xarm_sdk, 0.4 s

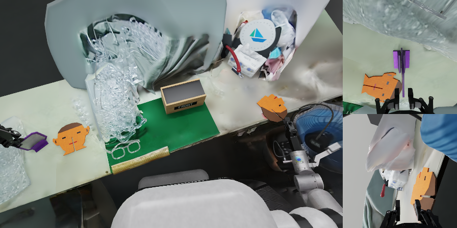R 317 -528 57, 100 -8 -4, -6 -33 -94, 27. L 390 584 128, 12 -18 -98, 82 57 0, 16. Camera 119 20 844, 37 -5 -93, -15 -99 0
right.set_servo_cartesian([317.1, -527.7, 57.2, -92.1, -19.7, -94.1])
right.set_gripper_position(330)
left.set_servo_cartesian([390.2, 584.1, 128.1, -180.0, 12.2, 124.5])
left.set_gripper_position(197)

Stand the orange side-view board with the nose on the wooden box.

right.set_servo_cartesian([302.3, -521.7, 29.6, -90.1, -4.2, -101.2])
right.set_gripper_position(318)
left.set_servo_cartesian([390.1, 584.1, 128.1, -180.0, 12.2, 124.5])
left.set_gripper_position(199)
